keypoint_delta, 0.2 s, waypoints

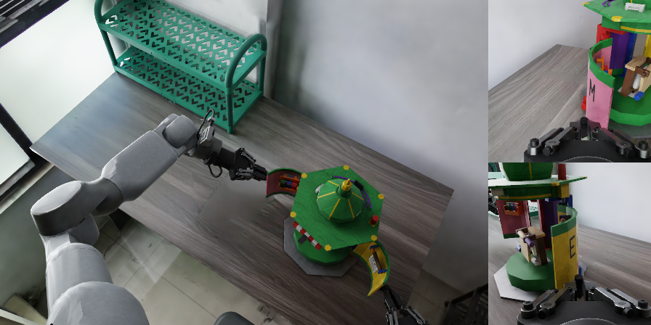R 341 966 228, -17 34 92, 98 0 18, 11. L 71 965 533, 86 49 -14, -16 0 -99, 11. Camera 1073, 0 86 52, 100 0 0

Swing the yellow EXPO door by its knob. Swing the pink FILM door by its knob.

R508499503512501503491501499 L504501507500500512497500491
